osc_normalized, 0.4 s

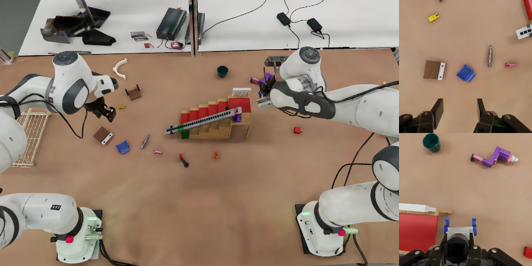R 507 -322 249, 27 11 -96, 9 -99 -9, 29. L 379 374 288, 0 0 -100, -37 -93 0, 51. Camera -157 -10 1206, 44 0 -90, -2 -100 -1

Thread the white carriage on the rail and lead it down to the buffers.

[-0.143, 0.211, 0.120, -0.083, 0.004, -0.085, 1.00, 0.000, 0.000, 0.000, 0.000, 0.000, 0.000, -0.18]
